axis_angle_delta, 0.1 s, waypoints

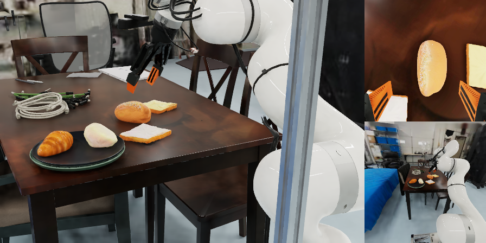R 874 -30 127, 36 26 -90, 57 -82 -1, 115. Camera -499 533 508, 84 -44 -32, -46 -89 0

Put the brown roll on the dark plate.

position: 0.6 -1.3 0.0; rotation: 0.05 -0.73 -0.68 0.5; gripper: 11.7
